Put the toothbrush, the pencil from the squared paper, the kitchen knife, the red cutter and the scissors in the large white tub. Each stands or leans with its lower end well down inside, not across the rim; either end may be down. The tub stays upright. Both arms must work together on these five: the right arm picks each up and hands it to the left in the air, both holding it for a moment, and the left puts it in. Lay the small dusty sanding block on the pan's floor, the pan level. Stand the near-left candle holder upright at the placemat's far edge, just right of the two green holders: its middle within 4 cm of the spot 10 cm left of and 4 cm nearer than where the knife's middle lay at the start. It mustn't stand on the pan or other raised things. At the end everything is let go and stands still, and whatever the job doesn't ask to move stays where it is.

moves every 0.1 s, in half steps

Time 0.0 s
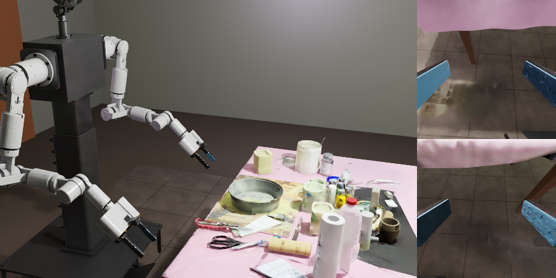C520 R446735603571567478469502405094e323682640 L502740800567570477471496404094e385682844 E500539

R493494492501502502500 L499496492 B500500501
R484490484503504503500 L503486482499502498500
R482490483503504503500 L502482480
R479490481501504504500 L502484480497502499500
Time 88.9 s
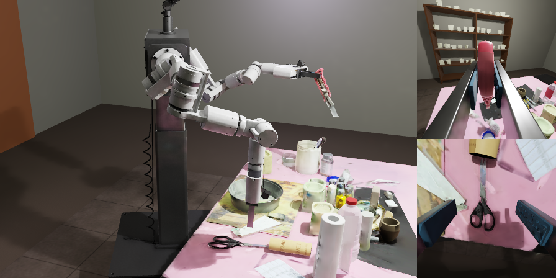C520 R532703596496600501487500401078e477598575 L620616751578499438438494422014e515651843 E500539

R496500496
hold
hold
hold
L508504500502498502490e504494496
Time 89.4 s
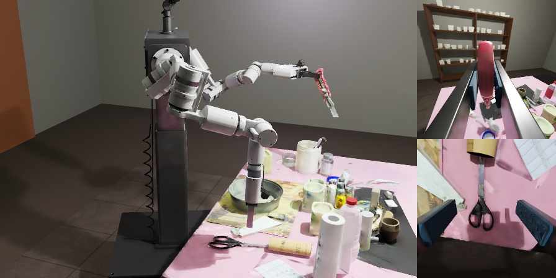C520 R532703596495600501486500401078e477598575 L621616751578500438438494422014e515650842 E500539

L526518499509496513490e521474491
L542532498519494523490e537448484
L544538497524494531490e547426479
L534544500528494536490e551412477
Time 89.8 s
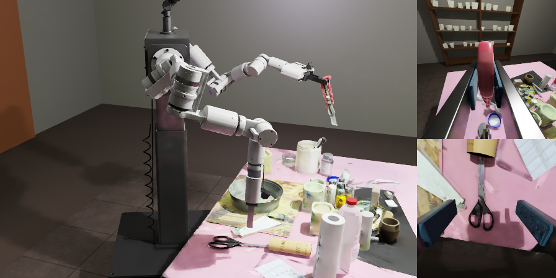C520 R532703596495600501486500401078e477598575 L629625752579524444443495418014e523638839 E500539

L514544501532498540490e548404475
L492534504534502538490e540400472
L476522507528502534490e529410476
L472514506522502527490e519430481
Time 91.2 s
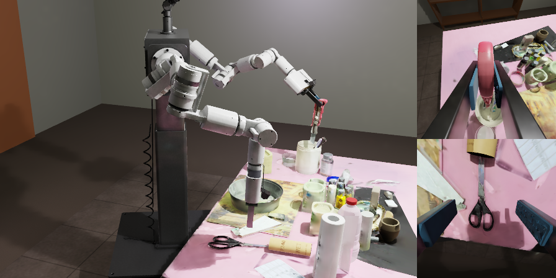C520 R532703596495600501486500401078e477598575 L625656757564561454443499418014e527630836 E500539

L465684524e440620531
L467624514502502500490e455578519
L484548505e479530509
L498506502
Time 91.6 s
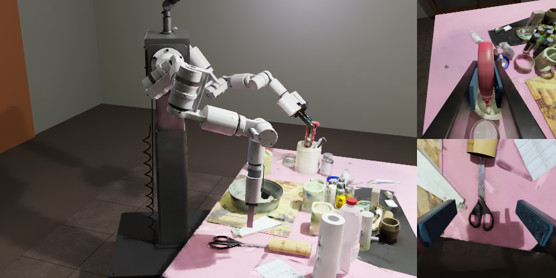C520 R532703596495600501486500401078e477598575 L619678760564562455442500418014e519645840 E500539

hold
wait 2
R490530503e502508500
R461598514498504500500e504526502
R430640526500506502500e504540504
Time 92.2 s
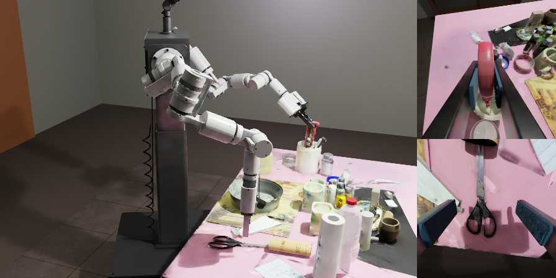C520 R527717598496600500484500401078e477601575 L619677760564562454442500418014e519645840 E500539

R432610528e500532504
R469544514e500512502
R496508504
hold
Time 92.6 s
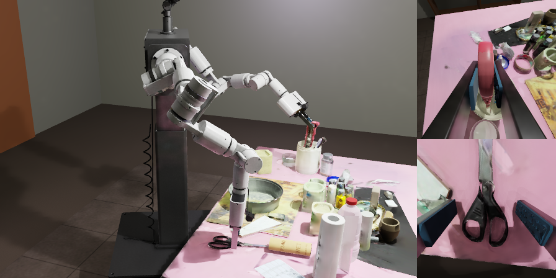C520 R520727601495600501484500401078e477604575 L619677760564562454442500418014e519645840 E500539

hold
hold
R500502500500500500478 L498502500
R500504498500500500478 L498504500
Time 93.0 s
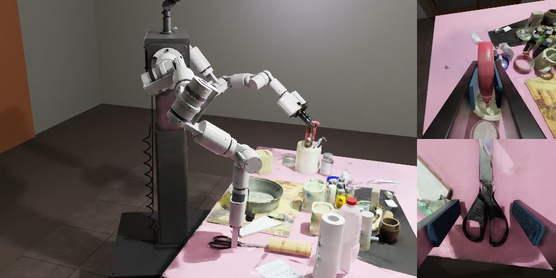C520 R520727601495600501484500401064e478605575 L620677759564562454442500418014e519645840 E500539

R500506498500500500489 L500506500
R502506500 L500508500e511490517
R500506500 L498506500e511488519
R500506500 L500506502
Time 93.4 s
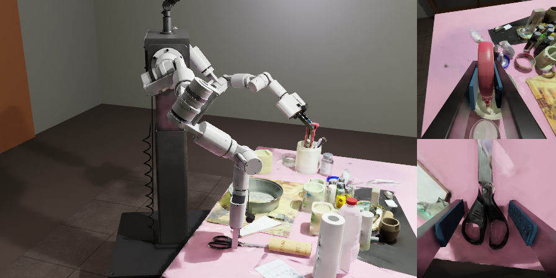C520 R521728601495600501483500401058e478605575 L619679760564562455442500418014e520644842 E500539

R500506500 L500506500
R500506498 L500506500
R500506498 L498506500498500502490
R500506500 L498506500
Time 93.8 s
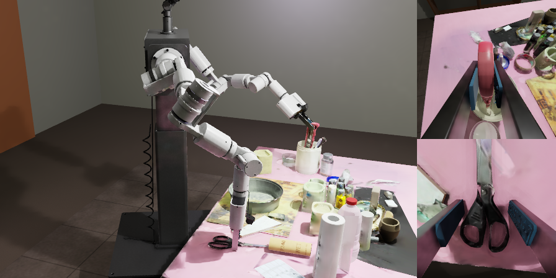C520 R521729600495600501483500401058e478606576 L620679759564562454442499419014e520644842 E500539

R502506500 L500506500
R500506500 L498506500
R500506500 L498504500
hold
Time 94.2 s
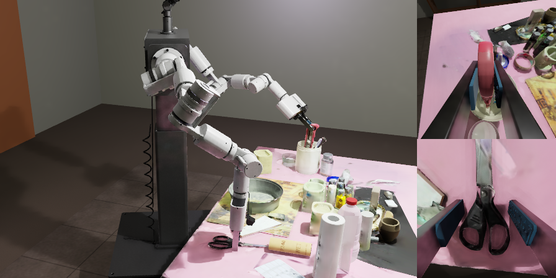C520 R521730600495600501483500401058e478607576 L619680759564562454442499419014e520645842 E500539

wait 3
R500498500
R500496500
hold
R500500500500500500460 L500498500500500500528
R500500500500500500460 L500498500500500500528
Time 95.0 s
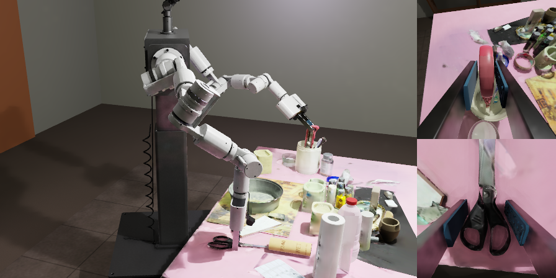C520 R521730600495600501483500401048e478607576 L619680759564562454442499419027e519645842 E500539

R500498500500500500460 L500500500500500500520
R500498500500500500460 L500500500500500500507
R500500500500500500460
hold
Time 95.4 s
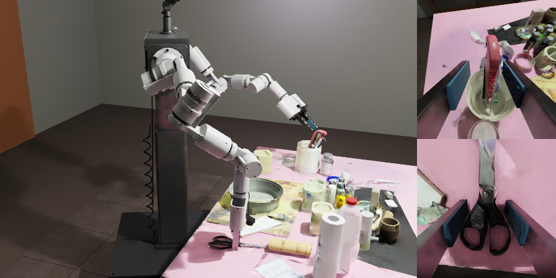C520 R521730600495600501483500401048e478607576 L619680759564562454442499419041e519645842 E500539

hold
hold
hold
R486476503 L492478506500500500512
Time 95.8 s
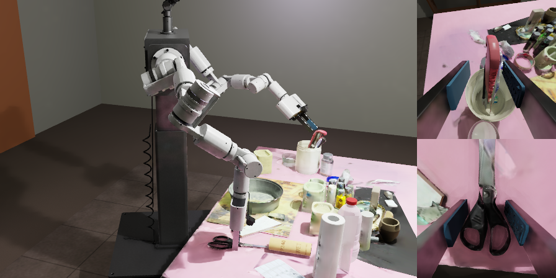C520 R520729601495600501484500401048e478606576 L619679760564562454442499419045e520645843 E500539

R471450508 L481454513500500500512
R489442519506504496490 L479448515498500498500
R510444533514506493490 L481448513498500494500
R531442548521508489490 L479450509497500488500
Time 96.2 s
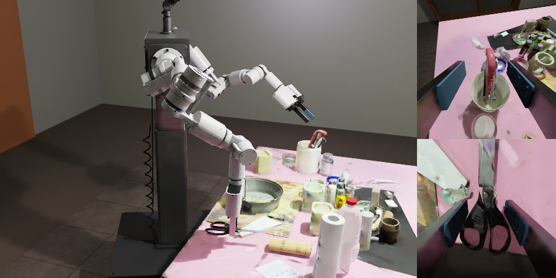C520 R520717606499600509481508402048e474596574 L615667762566558453442500419053e519646847 E500539

R547442559523512485490 L480448507493500484500
R554442563525512485490 L478450505491500479500
R554442563527512488490 L478450501490498473500
R554442563527512488490 L478452499488498471500
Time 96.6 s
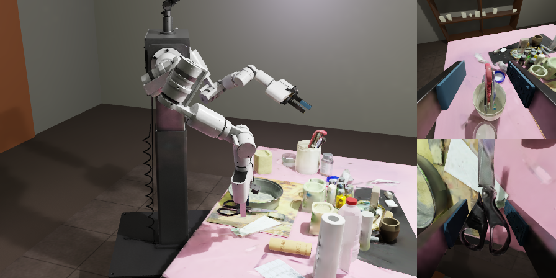C520 R531705620510596527474529408048e471591574 L610656763575542450443504418053e512654850 E500539

R552442563527510488490 L478450499488500471500
R552442565529510488490 L478448499488500473500
R554442565529512490490 L478448499488500473500
R554442563529512490490 L478450499488500471500
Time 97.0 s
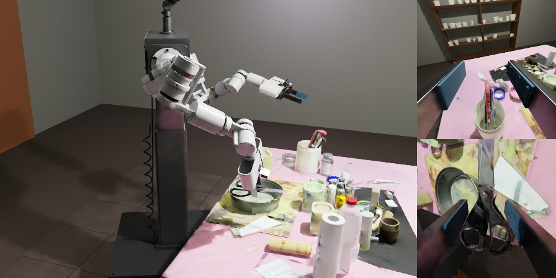C520 R543692634522586546470550419048e471591574 L605644762582520446444509418053e502663850 E500539

R552442563527510490490 L478450499488498471500e445538483
R552442565529510492490 L478448499488498473500
R552442565529508490490 L478446499488500471500
R530468536516504495490 L488472499493500484500
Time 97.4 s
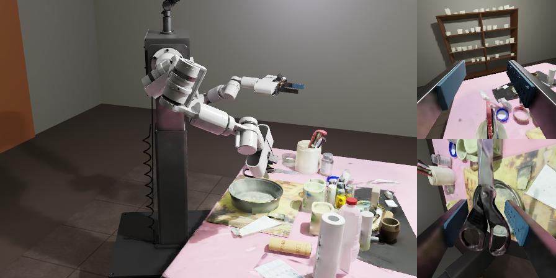C520 R553680647531574560470567432047e472593574 L601633762584498446447513416053e492669847 E500539

R508492508 L496496500
hold
hold
hold
R506500504502502498490e502502500
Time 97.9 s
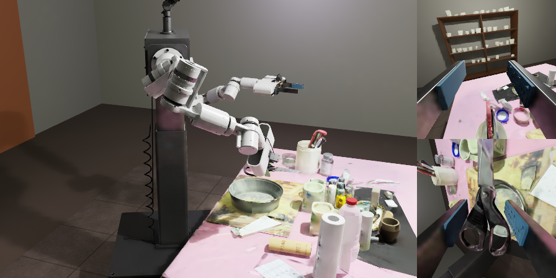C520 R554679648531573561470568433047e474594574 L601633762584497446447513416053e491670847 E500539

R523496517506504498490e512516501
R546492537512506499490e528536506
R565486556520508497490e541554510
R582478575526510497490e551568517
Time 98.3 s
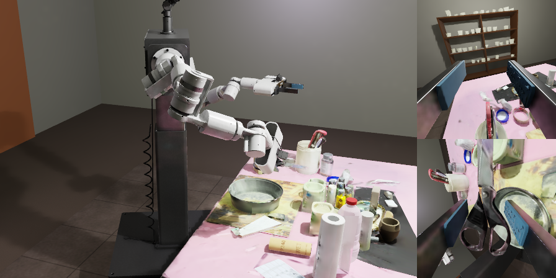C520 R565677658535565567468576443047e480603576 L601633761584497446447513416053e491670847 E500539

R593472589532512498490e563580528
R600462604538512498490e570586538
R606452616542512502490e577592552
R605440626546514507490e580594567
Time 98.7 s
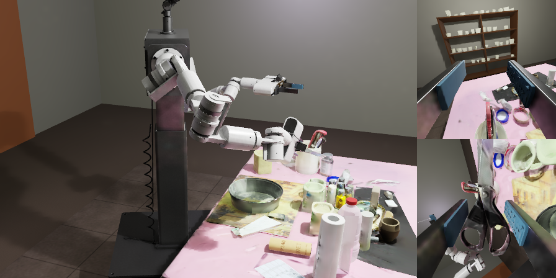C520 R588668680543544579462588472047e495621586 L601633761584497446447513416053e491670847 E500539

R601432632550514509490e578590581
R595426634551512511490e577584595
R586422635553510515490e572576606
R577418633553508517490e566566614
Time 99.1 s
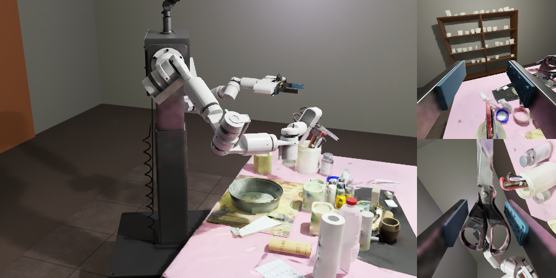C520 R608652708548516586452587511048e510639606 L601633761584497446447513416053e491670847 E500539

R563420630551506521490e557554617
R551424621547504523490e549542617
R542430613543502521490e539532614
R532436600539500520490e530522606
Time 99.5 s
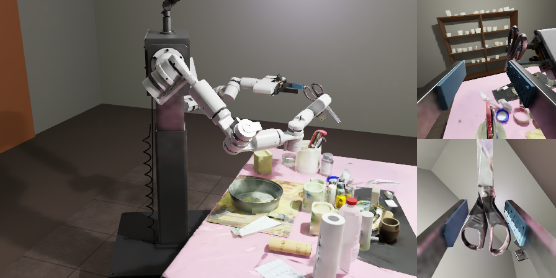C520 R620637733550494586440569540048e520647630 L601633762584497446447513416053e491670847 E500539

R521446585535498520490e523514591
R514458571527498516490e516508573
R507470552519498513490e509504555
R504482530512498509490e504502530
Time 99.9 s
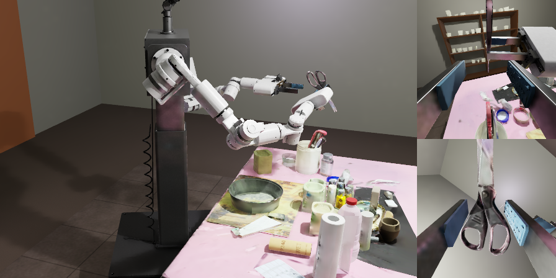C520 R623629747550484585432553550048e524649644 L601633762584497446447513416053e491670847 E500539

R501492510e501500512
hold
hold
hold
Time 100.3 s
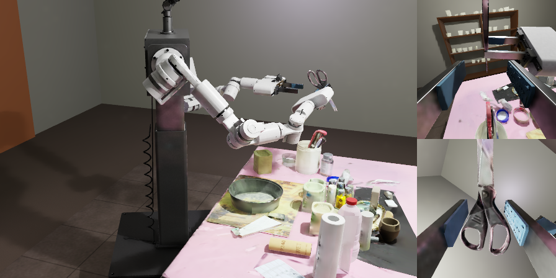C520 R623628747550484585431552551048e524649646 L601633762584497446447513416053e492669846 E500539

hold
L523478481
L546454465
L555444459
L555442459500500500500e574440476
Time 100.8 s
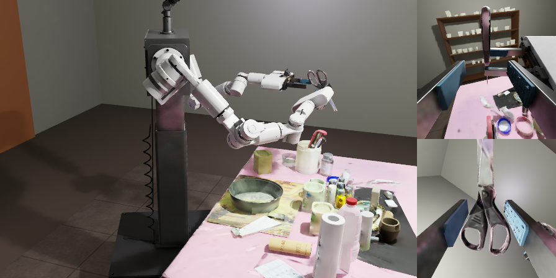C520 R623628747550484585431552551048e524649646 L610625755585498447447512416053e501662840 E500539

L553442459e573434482
L553442459
L530466476
L506488494
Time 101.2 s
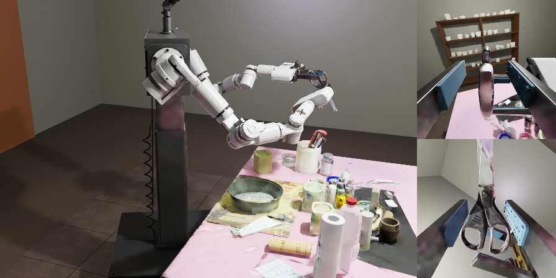C520 R623628747550484585431552551048e524649646 L618615748584497446447513416053e512652836 E500539

hold
hold
hold
L500500500502500502460
L500500500502500502460
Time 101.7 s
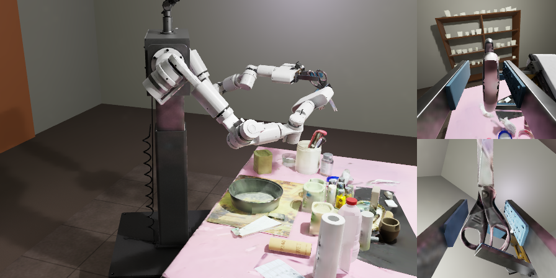C520 R623628747550484585431552551048e524649646 L619617749585499447447512416035e512652837 E500539

L500500500500500500460
L500498500500500500472
L500500500500500500485
L500500500500500500492
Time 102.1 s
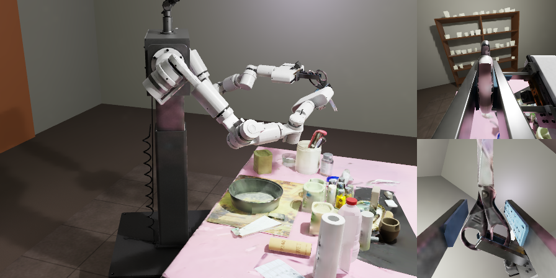C520 R623628747550484585431552551048e524649646 L618616748584498446447512416008e512652837 E500539

L500500500500500500493
L500500500500500500493
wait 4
R500500500500500500532
R500500500500500500532
R500500500500500500525
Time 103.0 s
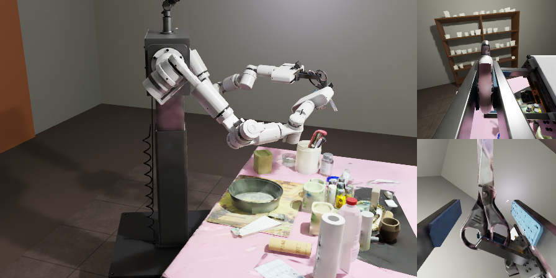C520 R623628747550484585431552551072e524649646 L618616748584498446447512416008e512652837 E500539

R500500500500500500512
hold
hold
R483502487492496492500e497500482
R444510457477482477500e489498441
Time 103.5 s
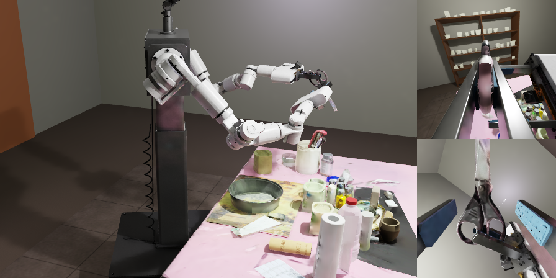C520 R619628745546485588432558545078e523649643 L618616748584498446447512416008e512652837 E500539

R418530433466474470500e485492415
R432536440469480478500e484490429
R472520472487492491500e492496469
R496504494
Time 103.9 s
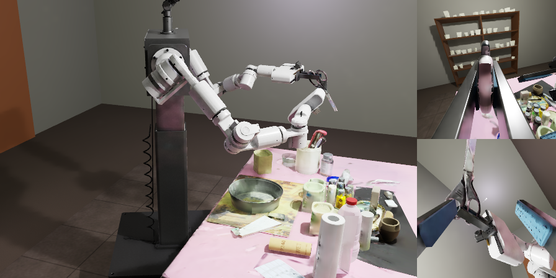C520 R608633735534495594437572527078e521648631 L618616748584498446446512416008e512652836 E500539

hold
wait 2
R496504502498498500500e500498500
R484512505492494496500e500498496
R466526506484490491500e499496490
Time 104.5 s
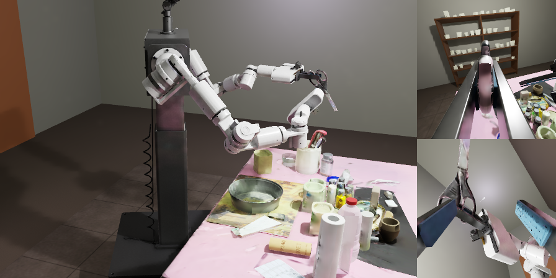C520 R606635736531497595437575523078e521648631 L618616748584498446447512416008e512652836 E500539

R452542503475484487500e499494486
R444558497467480484500e499492482
R437576488461478484500e497490478
R433594476455478483500e495490474
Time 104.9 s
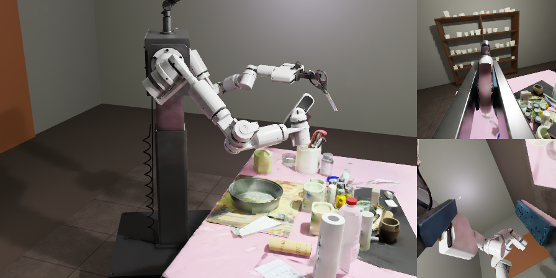C520 R592650735517521596446584492078e520646626 L618616748584498446447512416008e512652836 E500539

R434610456449478485500e496488472
R440622432443476487500e496486472
R449628409438478490500e496486472
R457624385436482492500e494486470
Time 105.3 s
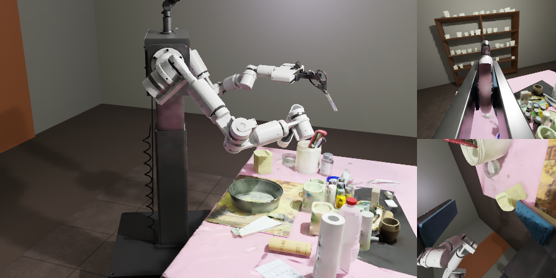C520 R579677719504560580459574447078e520643620 L618616748584498446447512416008e512652836 E500539

R464616362436486494500e492486469
R473604346436490496500e492486469
R481586337438494498500e494484472
R484564333440498501500e494484474
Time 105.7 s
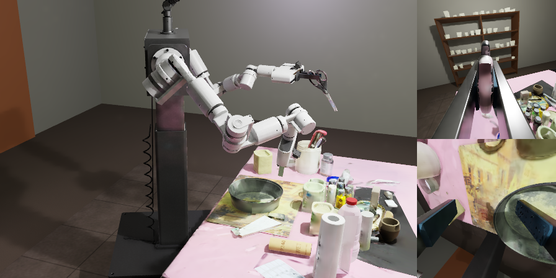C520 R573698685501590543465541416078e518640614 L618616748584498446447512416008e512652836 E500539

R487544335444502501500e493486478
R489526349452504503500e493488480
R490512369458506504500e495488484
R492504393466506502500e495490486
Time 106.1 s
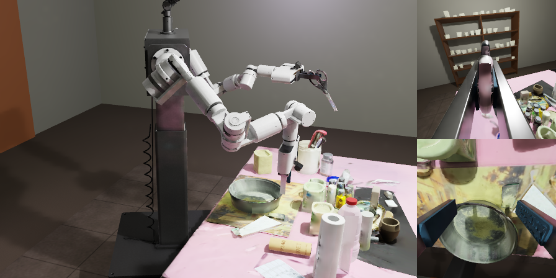C520 R571703654500600509462509408078e517637610 L618616748584498446447512416008e512652836 E500539

R495498422476504501500e495494488
R497496456486502499500e496496494
R499498486e498498498
hold
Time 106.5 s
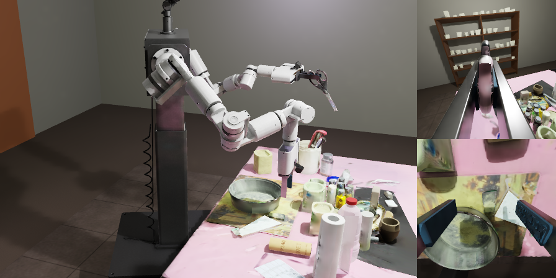C520 R571702646501600500461501408078e516637609 L618616748584498446447512416008e513652836 E500539

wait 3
L502502500500500502493e504496500
L508506498502500508493e514486503
L514514497503500518493e526470503
L516522497505500524493e536458504
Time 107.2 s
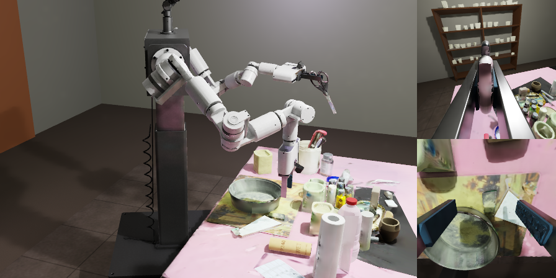C520 R571702646501600500461501408078e516637609 L621619748584507446446508416008e516647837 E500539

L514530495506500530493e540448506
L508536494510500535493e544438507
L496538498514502535493e544434507
L484540501516502535493e540432506
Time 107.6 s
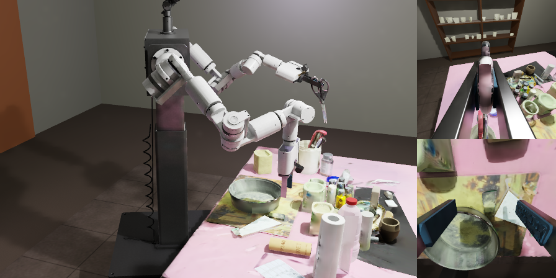C520 R571702646501600500461501408078e516637609 L621627747579533448444501417008e525635838 E500539

L476538505518502535493e536430506
L469532508518504531493e530434504
L469526512519504525493e522446505
L473520512515502521493e516456503
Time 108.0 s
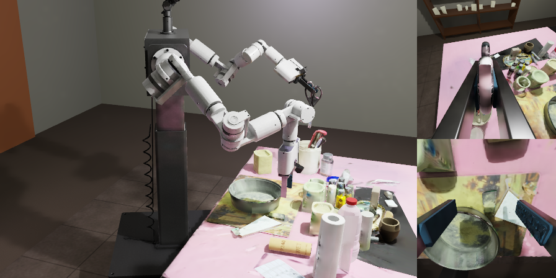C520 R571702646501600500461501408078e516637609 L615634749568556452442499418008e531623839 E500539

L482510507507502510493e508474502
L492504502e502492502
hold
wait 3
L508526502500498502493e496514502
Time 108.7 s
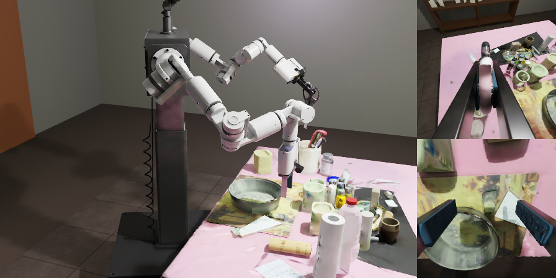C520 R571702646501600500461501408078e516637609 L613636750566559453442499419008e531622840 E500539

L520592509498496502493e482554507
L517666513e463598516
L499706512e447614519
L477694509502502500493e443602515
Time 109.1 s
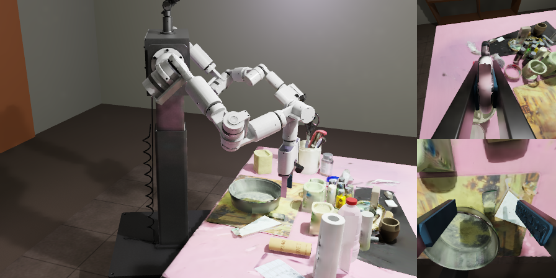C520 R571702646501600500461501408078e516637609 L615670752566559453443499418008e524638843 E500539

L472630504e457566510
L486552501e482526503
L498508500
hold
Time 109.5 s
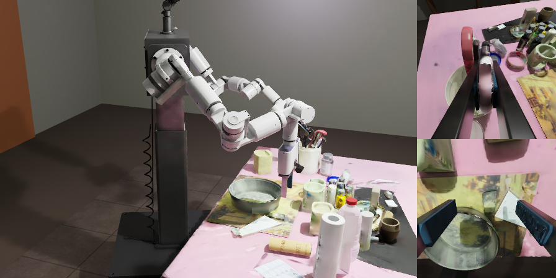C520 R571702646501600500461501408078e516638609 L612683753565560454442500418008e519646844 E500539

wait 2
R498548500500494500500e486524507
R486640499500482500500e457568520
R472656496500480502500e449574521
R480576497500490502500e473536510
